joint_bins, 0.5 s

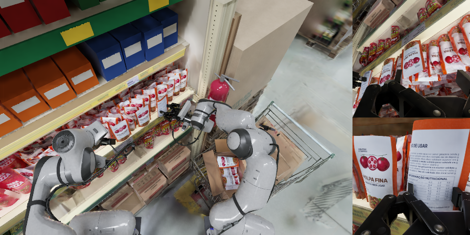R joints -21 46 40 -105 109 132 20, 693 63 98, 46 89 -2, 89 -46 -1, 59. L joints 3 -62 7 -160 4 126 7, 349 330 293, 47 1 -88, 3 100 3, 89. Camera -93 -9 1133, 57 -1 -82, -1 -100 1

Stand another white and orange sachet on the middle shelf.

135 140 127 140 127 133 126 56 128 128 128 128 128 128 128 255
